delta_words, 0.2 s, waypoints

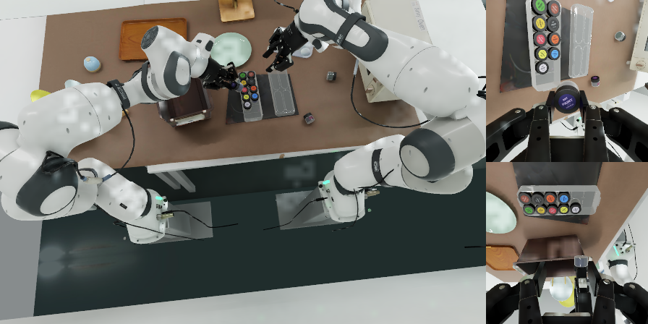R 73 831 598, -58 80 -12, 15 -3 -99, 57. L -45 877 543, 59 80 9, 79 -60 14, 34. Camera 1086, -1 96 28, 100 1 0

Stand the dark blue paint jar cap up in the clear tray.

R right 49 down 11 away 12 cw 2 tipright 6 open 1 L right 19 down 32 away 3 ccw 1 tipleft 10 close 34
